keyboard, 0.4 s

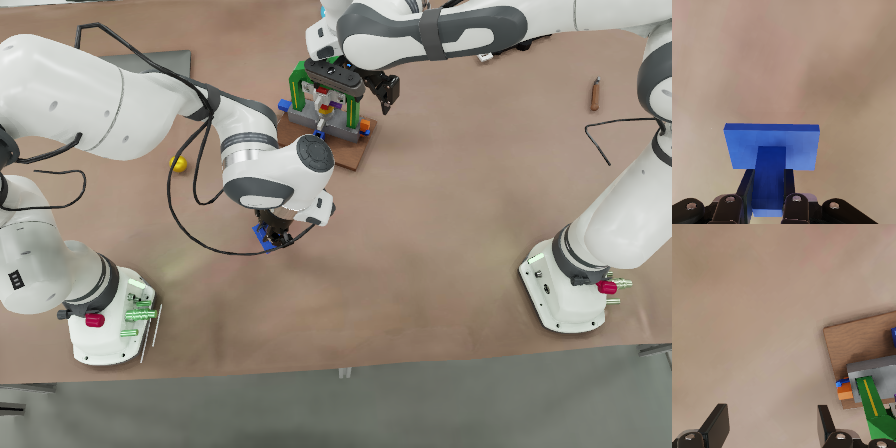R 69 770 624, 21 98 -3, -78 18 59, 66. L -169 941 401, -36 93 0, 51 19 -84, 23. Camera 1057, -1 91 41, 100 1 0

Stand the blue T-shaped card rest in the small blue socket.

R> a68 r49 s50 k17 e11 j2 x1 L> d45 r47 w19 i28 e9 l7 x23
